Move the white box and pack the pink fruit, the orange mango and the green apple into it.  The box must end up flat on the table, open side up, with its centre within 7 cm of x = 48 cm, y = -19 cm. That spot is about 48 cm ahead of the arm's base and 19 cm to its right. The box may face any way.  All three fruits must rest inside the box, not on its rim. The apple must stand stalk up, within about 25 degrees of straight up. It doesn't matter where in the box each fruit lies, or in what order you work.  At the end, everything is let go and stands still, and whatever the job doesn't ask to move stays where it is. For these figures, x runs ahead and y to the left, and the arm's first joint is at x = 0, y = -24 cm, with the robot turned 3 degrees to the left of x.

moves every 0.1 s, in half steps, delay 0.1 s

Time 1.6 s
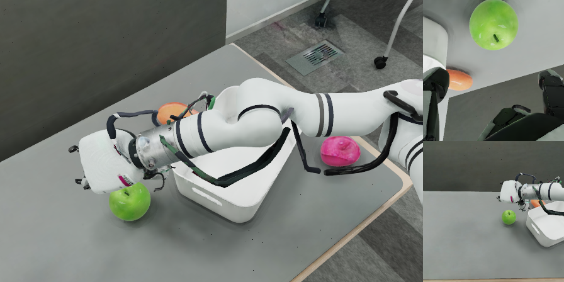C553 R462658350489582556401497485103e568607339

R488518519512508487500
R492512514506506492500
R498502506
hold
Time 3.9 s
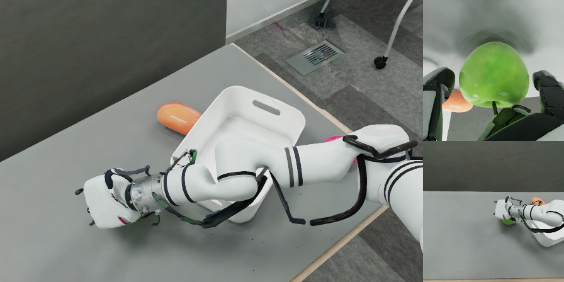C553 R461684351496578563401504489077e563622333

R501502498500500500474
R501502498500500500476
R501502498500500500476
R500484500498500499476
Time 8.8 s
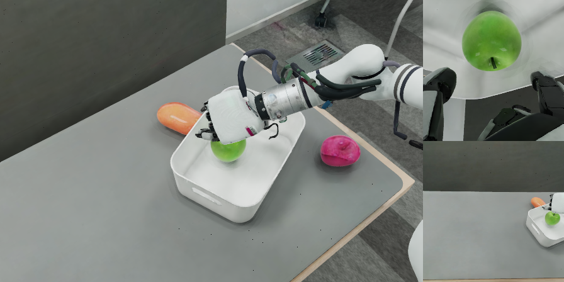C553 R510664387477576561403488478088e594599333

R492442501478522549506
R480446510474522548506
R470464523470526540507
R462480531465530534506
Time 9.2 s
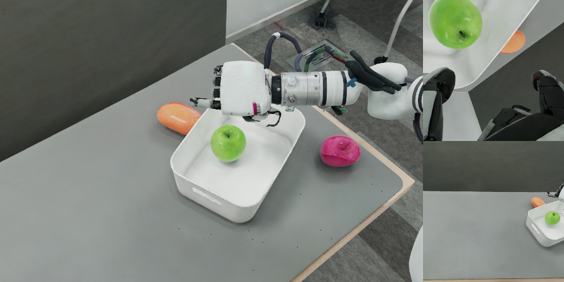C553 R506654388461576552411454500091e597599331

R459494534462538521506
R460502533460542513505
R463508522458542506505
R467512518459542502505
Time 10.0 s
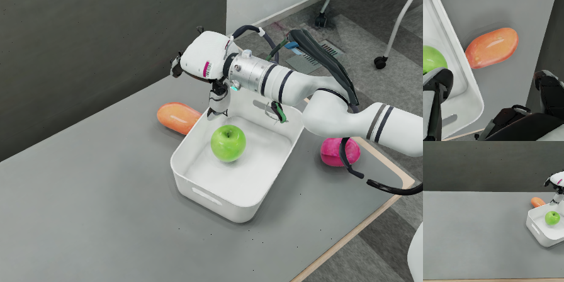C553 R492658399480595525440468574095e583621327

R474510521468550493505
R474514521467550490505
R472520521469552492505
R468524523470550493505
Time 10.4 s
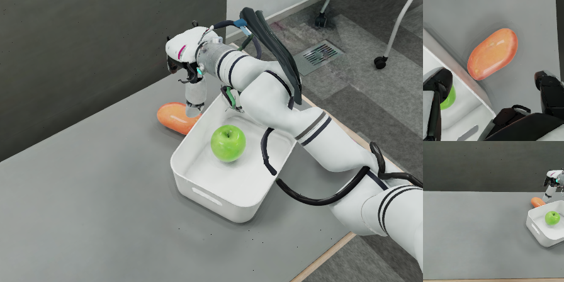C553 R486660404490599508472489595096e555630325

R471526518479536494500
R477526518485526496500
R490520510491514498500
R499508502
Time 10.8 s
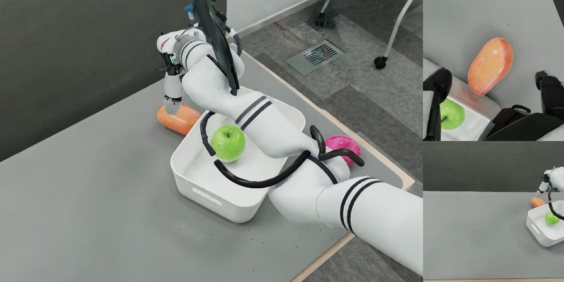C553 R480663407492600499491501600097e538624325

R504504501
hold
hold
R503524500
R504546501
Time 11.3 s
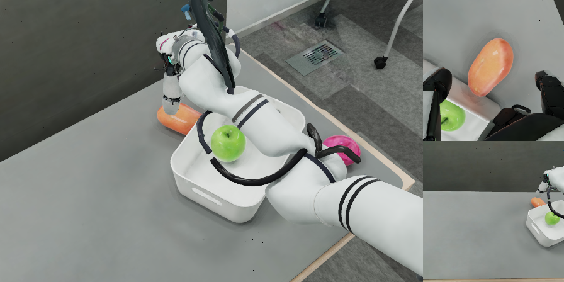C553 R480665408492600499492500600097e537625324

R510574497
R508586499
R510580497
R508566499
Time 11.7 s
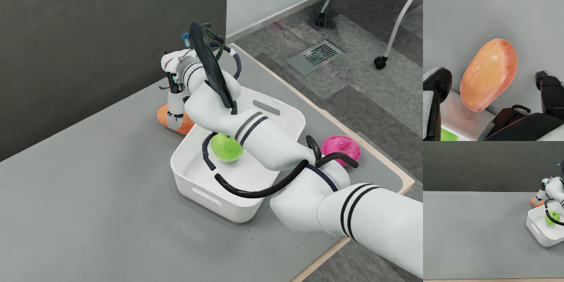C553 R482680407492600498492501600097e539628322

R506544499
R504534498
R501518498
R501506498
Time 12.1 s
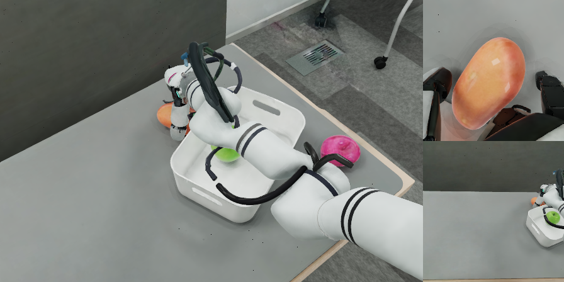C553 R483687407493600498492501600097e539629321

hold
hold
R500502500500500500460
R500504500500500500460
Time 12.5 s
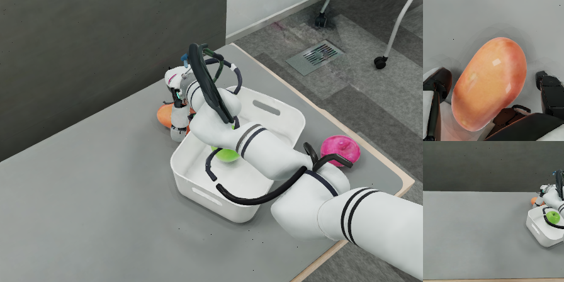C553 R483687407493600499492501600089e539629321

R500504500500500500460
R501504498500500500465
R501504498498500499466
R500504497498500499466
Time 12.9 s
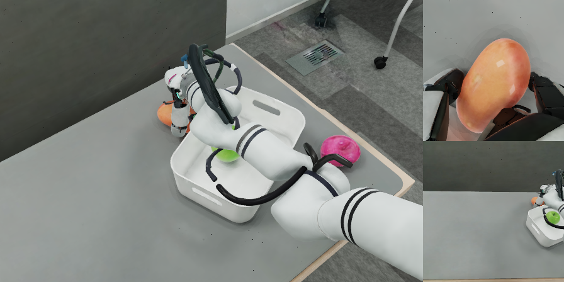C553 R483687408493600499491501600074e539629321

R497484498498500499466
R491464498
R479424502
R470396503
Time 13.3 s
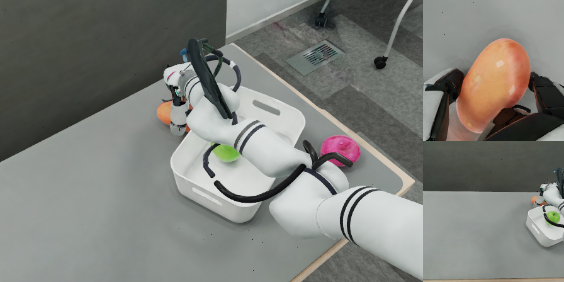C553 R482681407494600497491503600074e538627322

R474378495502494504490
R484372485502486504490
R527400458502480504490
R563430432502476504490
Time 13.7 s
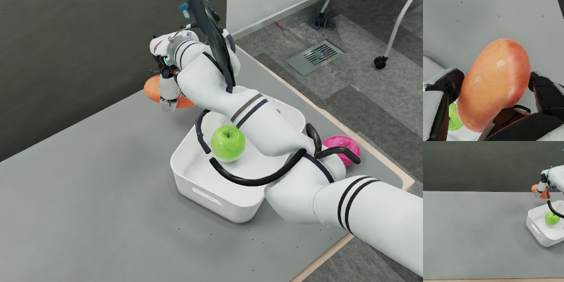C553 R479658402493600498481501598074e542626324

R589476417499472502490
R590490420500470503490
R596504422502470501490
R593504422503470502490
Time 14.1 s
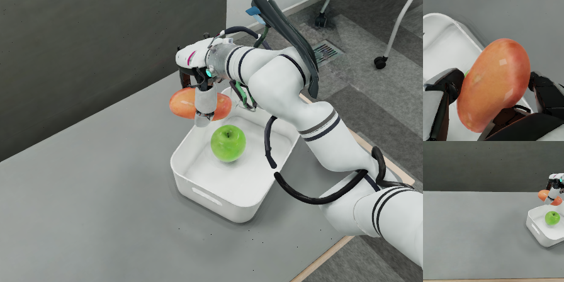C553 R499657385493600494460503592074e564634322

R592506424502474504490
R589506427502478504490
R570502447503486502490
R548498466503494502490
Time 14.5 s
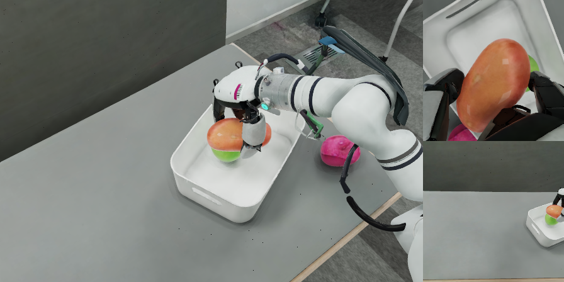C553 R516660369494600493446502584074e586637313

R522496484
R505498496
R499496502
hold
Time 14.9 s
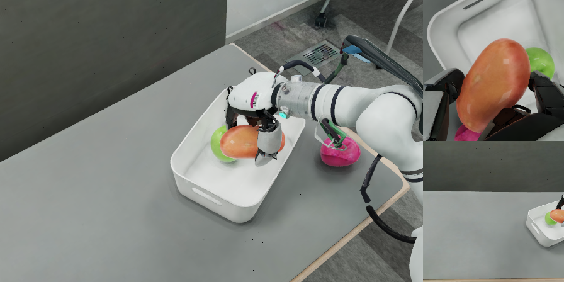C553 R519660367493600494445501584074e591638308

hold
R492522497
R484548491
R478580479
R474594478
R476586479
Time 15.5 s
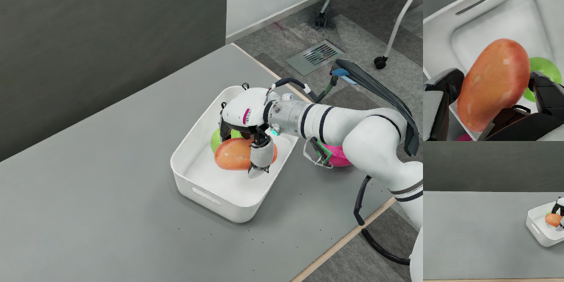C553 R515674365493600495445500584074e589642301

R479572484
R487550490
R492536491
R495518496500500500522
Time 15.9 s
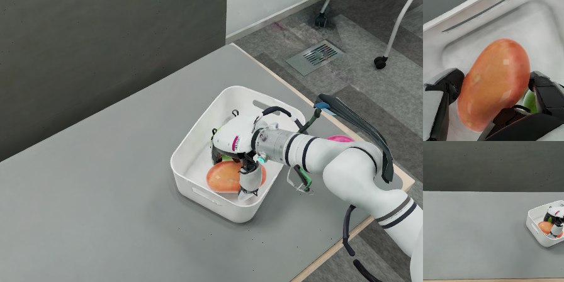C553 R512684362492600494445501584074e587645295

R497510498498500499522
R500504500500500500518
R500502500500500500510
R500502500500500500507
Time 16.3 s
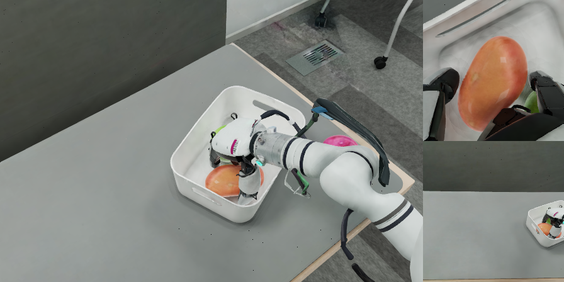C553 R512685362492600494445501584084e587646294

R500502500500500500505
hold
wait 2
R505480504
R511460508
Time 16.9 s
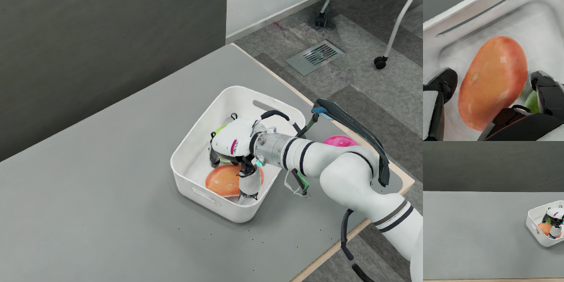C553 R512685362492599493445502583086e587645296

R523418520502504494505
R532394524504510488505
R555390536509520482507
R581406538508526473507
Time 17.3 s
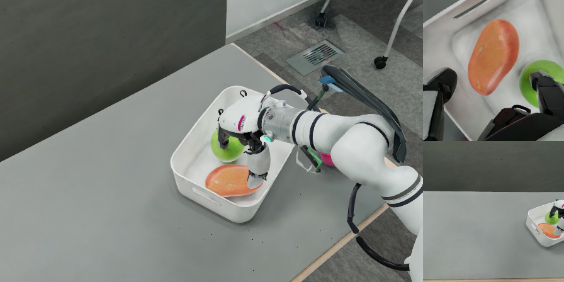C553 R519667367499600495452504588087e588640306

R603442542507530468508
R612470544507532468507
R618500539506534469508
R619510541507532468507
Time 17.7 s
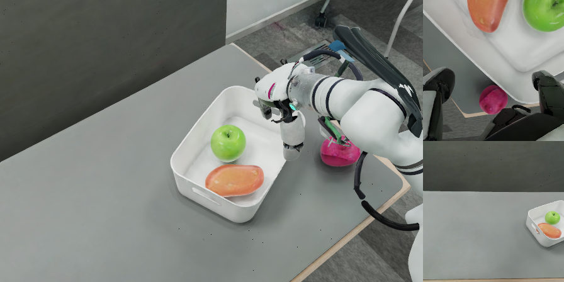C553 R541659376521598498475507597092e590632316

R621520538504530471509
R618520539505528474508
R594516531503520482506
R568512523502512491505
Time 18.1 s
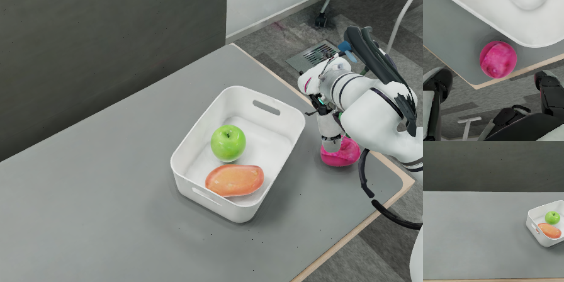C553 R565663383538592495495508600096e594630315

R532504514501506496500
R509502504
R499498502
hold
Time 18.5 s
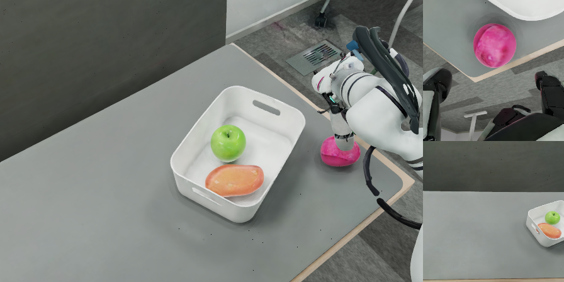C553 R569664384540592494498508600097e596631313

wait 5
R506520499
R512542497
R520572490
R523584492
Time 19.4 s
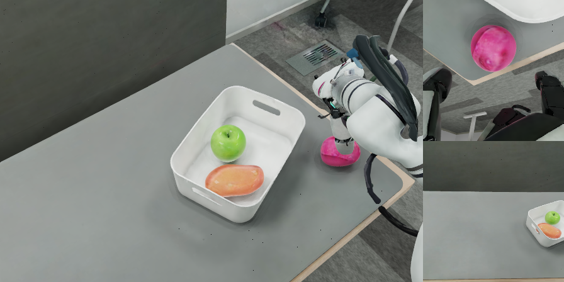C553 R571671384539592495498507600097e597633309

R520576493
R515562494
R511544496
R509534494
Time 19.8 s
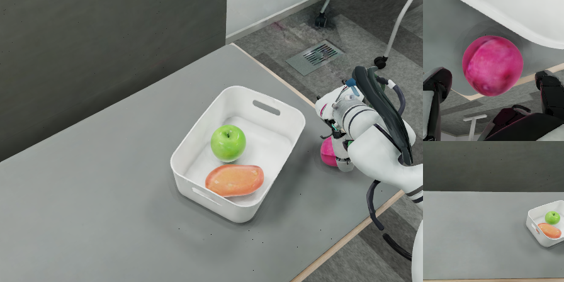C553 R574684383539592494498507600097e598637301

R504518498
R501508498
hold
hold
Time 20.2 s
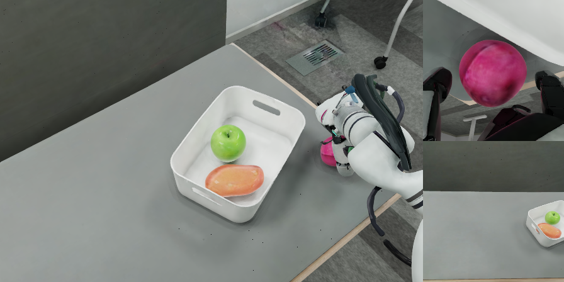C553 R575686383540592494498507600097e598637299

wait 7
R501502498500500500460
R501504498500500500460
R500502500500500500464
R500500500500500500478
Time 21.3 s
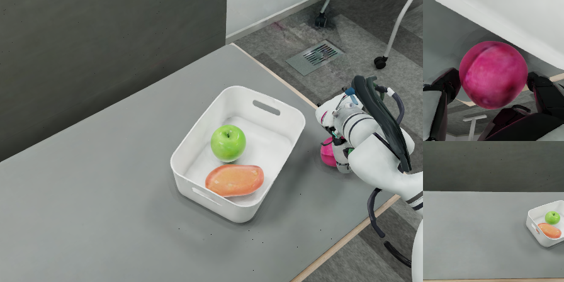C553 R575686383540592494498507600076e598637299

R500500500500500500478
R500500500500500500478
R494484501
R490466503
R480430507503496500490
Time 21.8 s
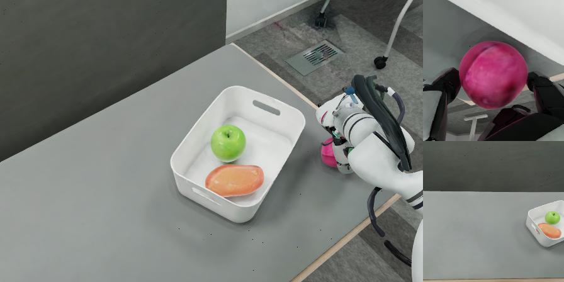C553 R574684382540591493498508600076e599635302

R474404511503492500490
R465386514504484495490
R460382513504478491490
R438396519504474491490
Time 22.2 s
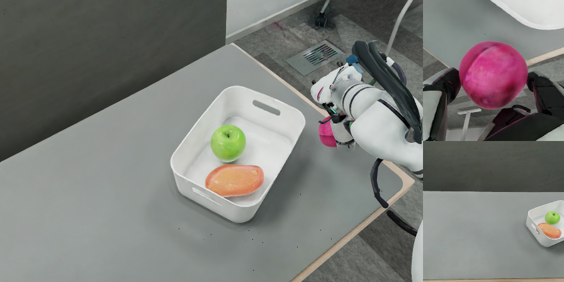C553 R568663384544590499488508599076e598627314

R419414525506472489490
R400450527504470488490
R393480530502472487490
R394504528501474486490
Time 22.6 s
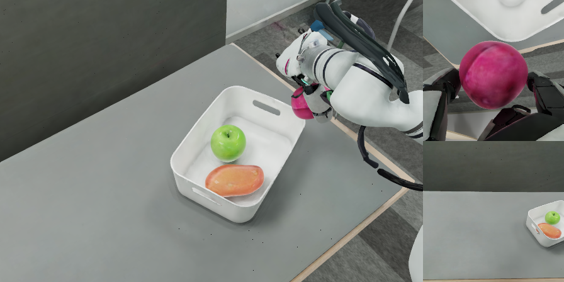C553 R547651390549587511468506595076e592616328

R398514529502478487490
R428528519502486491490
R456536509500492497490
R488522506
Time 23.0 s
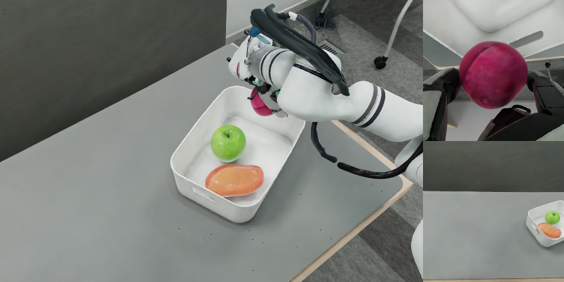C553 R532656394552583517458507591076e581615333

R496504502
R500496503
R500496503
R500496503
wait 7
R501526498
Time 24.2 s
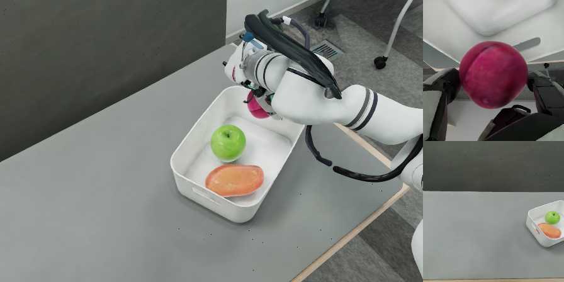C553 R531657395552583518458507590076e580617332

R502554497
R504588491
R504604491
R506596489
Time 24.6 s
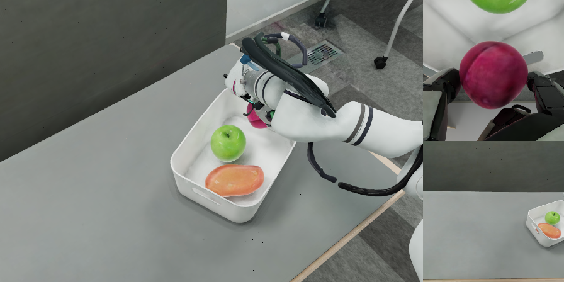C553 R532671395552584518458506591076e582621330

R504580491
R502554494
R502542491
R501524496500498500522
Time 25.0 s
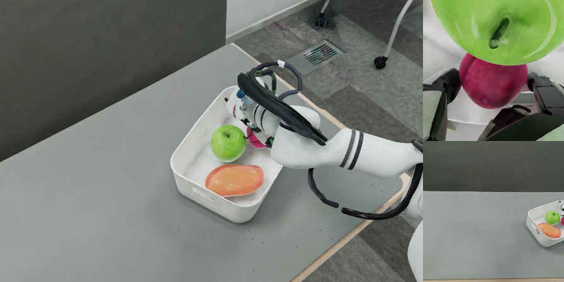C553 R533683394552583518458507591076e583626326

R501516496498498499522
R498508496498500499518
R498506496498500499510
R498504496499500502507
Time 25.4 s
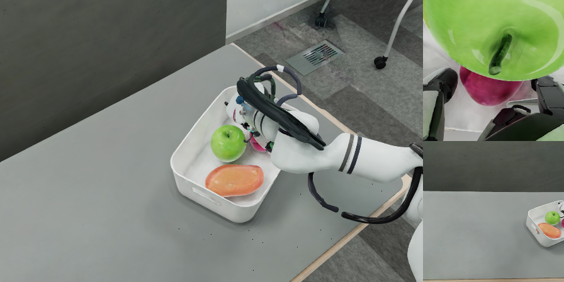C553 R533684394553583518458507590087e583627325

R501504496499500502505
R501504496
hold
hold
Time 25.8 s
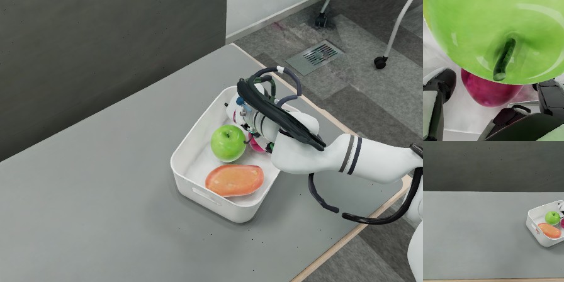C553 R533685393552583518458507590088e583626326

hold
R497478500
R498458503
R481422506
R467400500
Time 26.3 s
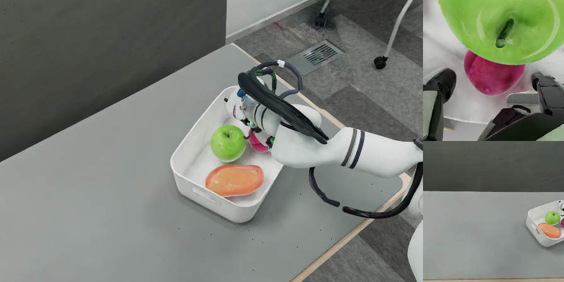C553 R532677393553583517458508590088e582624328

R432410491500480507493
R410434483496464509493
R400462477494454515479
R402474481494450518482
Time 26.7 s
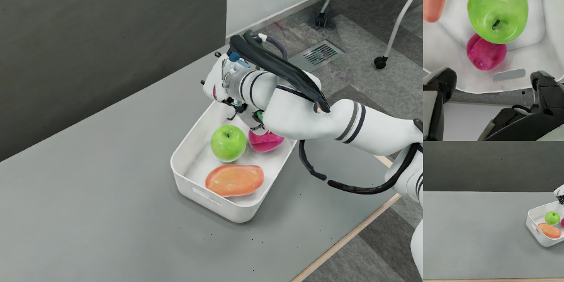C553 R515662391542587526438507578081e578619332

R406488479494450515473
R404490481494454515481
R422494484496468512488
R440496490497482508500
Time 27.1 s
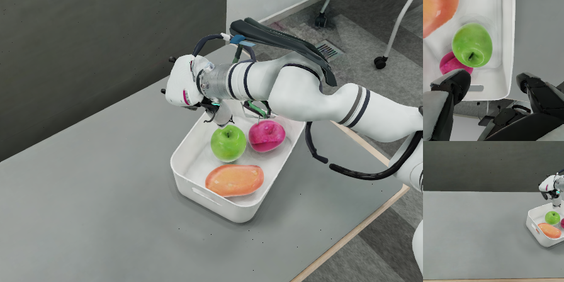C553 R497660386524591534416502554053e578616334

R468502493498492503500
R490502497
hold
hold
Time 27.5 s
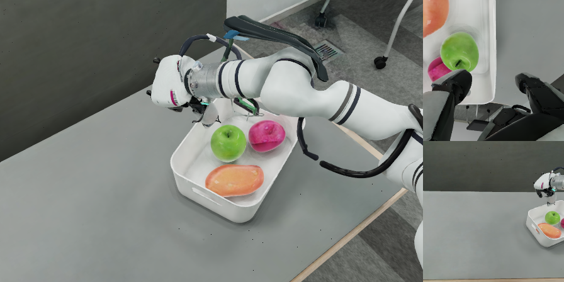C553 R493660386521592534414501550053e576617334

hold
R500526500
R500548500
R502562497
R501560498
R500548500
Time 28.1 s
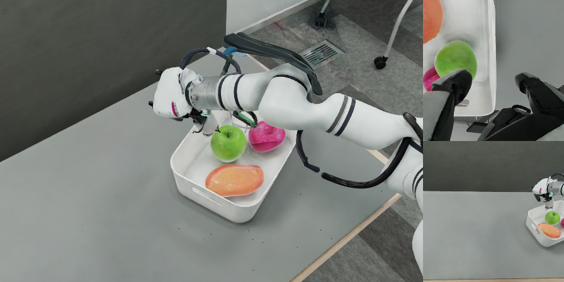C553 R492670386521592534414501551053e576620332

R501534498
R500516500
R500506500
hold
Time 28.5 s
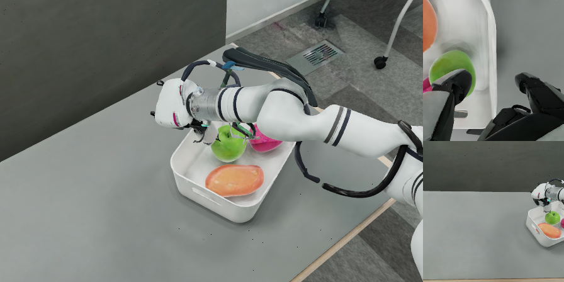C553 R493674386521592534414501551053e577622331

hold
hold
R500504500500500500460
R500506500500500500460
R501504498500500500463
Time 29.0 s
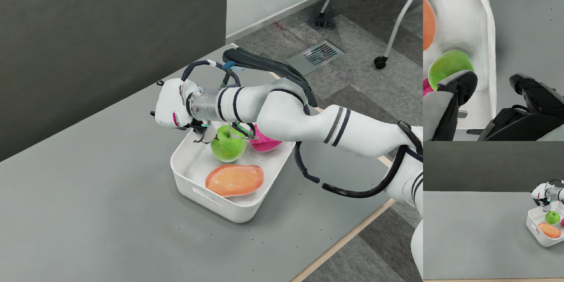C553 R492674386521592534414501551022e576622331

R501504498498500499480
R500502500500500500495
R498500499
R490500493
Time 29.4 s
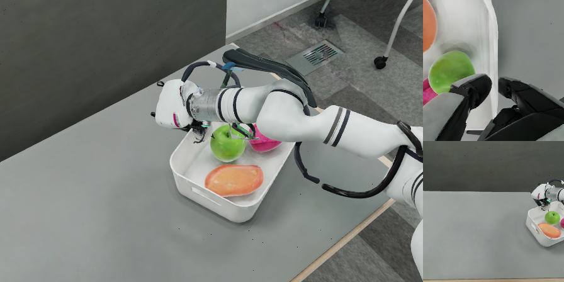C553 R493675386521592534414501551003e576622331

R484500485
R469500474
R460500467
R448500456
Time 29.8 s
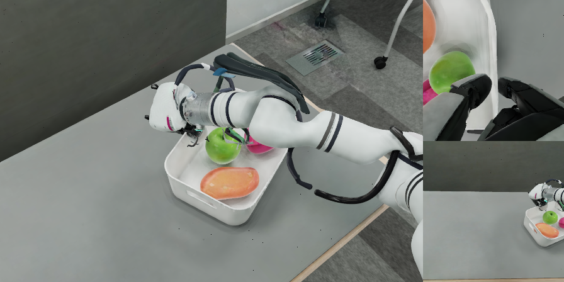C553 R488675382522591534414501551003e571625329

R442500451
R437500448
R438502449
R438500449
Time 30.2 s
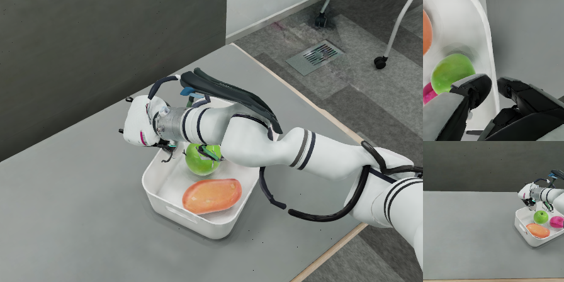C553 R476675373521591535414501551003e561630326

R438500449
R440500450
R439502452
R439502452
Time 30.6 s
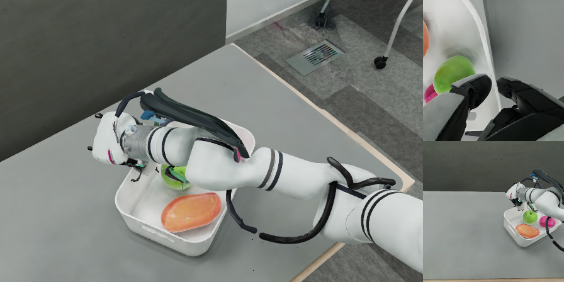C553 R463675363521591535414501551003e548633321

R442502451
R440502453
R439500452
R440500450
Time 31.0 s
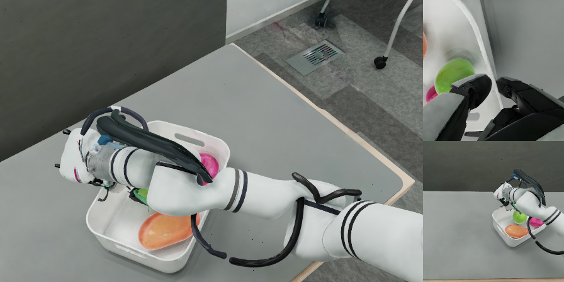C553 R450675353521592534414501551003e536633315

R440502453
R441502456
R442502454
R448502459
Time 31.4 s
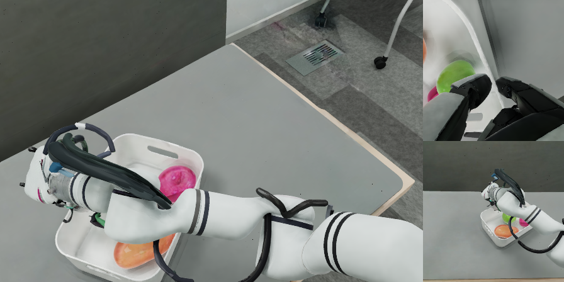C553 R438675343521592534414501551003e525631308

R456502465
R470502477
R476502482
R489500492
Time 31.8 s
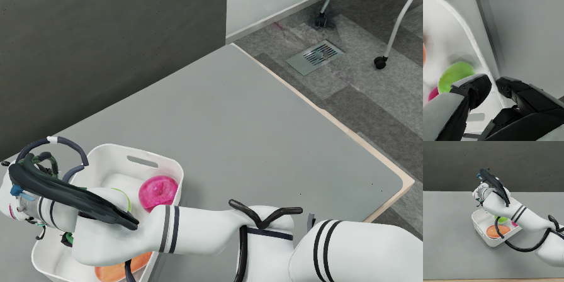C553 R431675338521591534414501551003e519628303

R496500495
hold
hold
R500500500498500499540
R498498499498500499540
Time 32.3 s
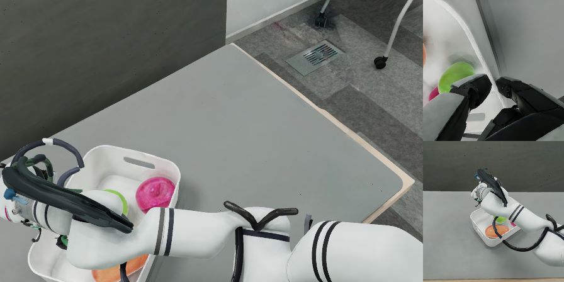C553 R430675337521592534414501551008e518627303

R500494500500500500530
R502492501500500500518
R500474503500500500511
R500458503500500500507
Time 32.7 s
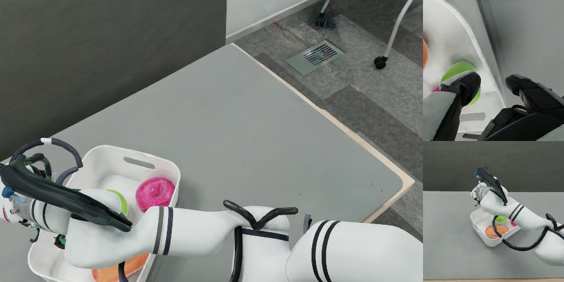C553 R431673336522592533414502550032e517626303

R496422505502500501540
R500400503502500501540
R498408503500500503540
R499432502499500502540
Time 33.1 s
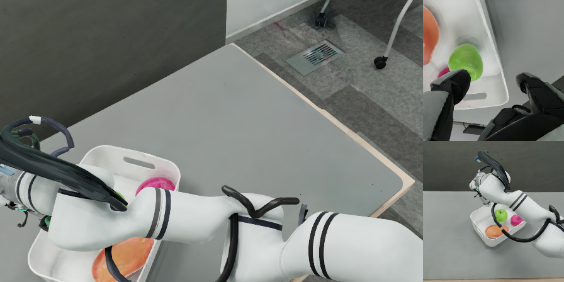C553 R430656337521592535413501550065e514621305

R503468502498502499536
R500488503500502500525
R500500500500500500516
R502500501500500500510
